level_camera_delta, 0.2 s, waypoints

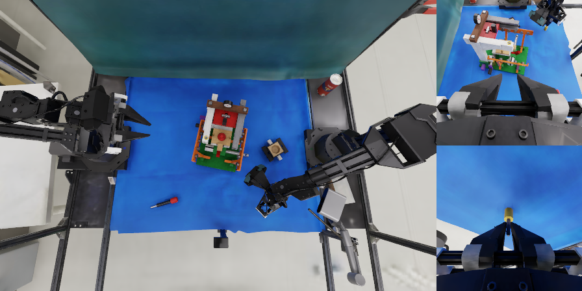R 231 753 -63, 18 96 -19, 73 0 68, 6. L -191 502 152, 81 58 1, 0 1 -100, 26. Camera 801, 2 98 21, 100 -2 0

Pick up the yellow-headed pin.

R500497500500500500494 L501498499500500500501
